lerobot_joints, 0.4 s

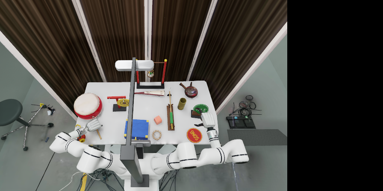R joints 6 -64 1 -87 -91 87 12, 335 -391 219, 43 64 -63, 85 -6 52, 105, tips -16 70 141, -23 160 145, -23 74 84, -38 78 71, -54 82 61. L joints -24 -87 12 -36 120 72 -4, 323 382 15, 10 6 -99, 55 -84 1, 22, tips -6 95 113, 11 115 147, 15 79 82, 32 81 74, 49 84 68. Camera -158 -37 1309, 53 2 -85, 1 -100 -2
{"right_j1.pos": 6.2, "right_j2.pos": -64.4, "right_j3.pos": 1.1, "right_j4.pos": -86.6, "right_j5.pos": -91.5, "right_j6.pos": 87.0, "right_j7.pos": 12.1, "right_grip.pos": 100, "right_thumb_x.pos": -16.4, "right_thumb_y.pos": 70.1, "right_thumb_z.pos": 141.2, "right_index_x.pos": -22.9, "right_index_y.pos": 160.4, "right_index_z.pos": 144.7, "right_middle_x.pos": -23.4, "right_middle_y.pos": 73.6, "right_middle_z.pos": 84.4, "right_ring_x.pos": -37.6, "right_ring_y.pos": 78.0, "right_ring_z.pos": 70.7, "right_little_x.pos": -54.1, "right_little_y.pos": 82.3, "right_little_z.pos": 60.9, "left_j1.pos": -24.1, "left_j2.pos": -86.8, "left_j3.pos": 11.7, "left_j4.pos": -36.3, "left_j5.pos": 120.0, "left_j6.pos": 72.1, "left_j7.pos": -4.0, "left_grip.pos": 22, "left_thumb_x.pos": -6.1, "left_thumb_y.pos": 94.6, "left_thumb_z.pos": 113.1, "left_index_x.pos": 11.3, "left_index_y.pos": 114.6, "left_index_z.pos": 147.0, "left_middle_x.pos": 15.1, "left_middle_y.pos": 79.5, "left_middle_z.pos": 82.4, "left_ring_x.pos": 32.1, "left_ring_y.pos": 81.0, "left_ring_z.pos": 74.5, "left_little_x.pos": 49.1, "left_little_y.pos": 84.3, "left_little_z.pos": 67.6}

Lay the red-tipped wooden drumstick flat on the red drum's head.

{"right_j1.pos": 6.2, "right_j2.pos": -64.4, "right_j3.pos": 1.1, "right_j4.pos": -86.6, "right_j5.pos": -91.5, "right_j6.pos": 87.0, "right_j7.pos": 12.1, "right_grip.pos": 100, "right_thumb_x.pos": -16.4, "right_thumb_y.pos": 70.0, "right_thumb_z.pos": 141.2, "right_index_x.pos": -22.9, "right_index_y.pos": 160.4, "right_index_z.pos": 144.7, "right_middle_x.pos": -23.4, "right_middle_y.pos": 73.6, "right_middle_z.pos": 84.4, "right_ring_x.pos": -37.6, "right_ring_y.pos": 78.0, "right_ring_z.pos": 70.7, "right_little_x.pos": -54.1, "right_little_y.pos": 82.3, "right_little_z.pos": 60.9, "left_j1.pos": -23.3, "left_j2.pos": -89.9, "left_j3.pos": 12.1, "left_j4.pos": -31.5, "left_j5.pos": 120.3, "left_j6.pos": 73.2, "left_j7.pos": -5.6, "left_grip.pos": 29, "left_thumb_x.pos": -6.2, "left_thumb_y.pos": 94.8, "left_thumb_z.pos": 112.4, "left_index_x.pos": 11.3, "left_index_y.pos": 113.7, "left_index_z.pos": 146.7, "left_middle_x.pos": 15.1, "left_middle_y.pos": 79.5, "left_middle_z.pos": 82.4, "left_ring_x.pos": 32.1, "left_ring_y.pos": 81.0, "left_ring_z.pos": 74.5, "left_little_x.pos": 49.1, "left_little_y.pos": 84.3, "left_little_z.pos": 67.6}
